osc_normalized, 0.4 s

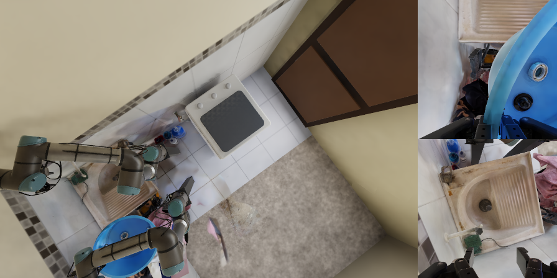R 420 -288 586, 19 13 -97, 8 99 15, 62. L 502 306 397, 7 11 -99, -97 -21 -9, 10. Camera -420 -67 1495, -3 -5 -100, -90 43 1

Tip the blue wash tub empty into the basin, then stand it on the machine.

[0.000, 0.000, 0.000, 0.000, 0.000, 0.000, -0.41, 0.215, -0.780, -0.105, -0.019, -0.249, -0.200, 1.00]
